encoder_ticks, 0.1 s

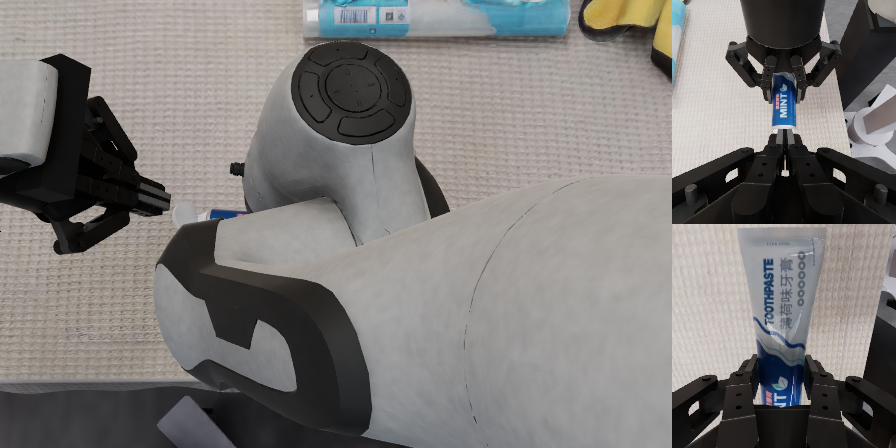R joints 32 0 14 -156 29 163 64, 302 56 104, 0 21 -98, -100 1 0, 35. L joints -16 -34 19 -170 -33 133 69, 301 153 196, 0 -55 -83, -100 1 -1, 1. Camera 108 -12 851, 26 1 -96, 4 -100 0
2411,2047,2210,273,2378,3897,2780,35,1864,1663,2262,112,1676,3564,2835,1

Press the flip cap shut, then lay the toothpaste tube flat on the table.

2412,2043,2211,273,2373,3893,2786,0,1872,1686,2252,109,1674,3582,2839,0
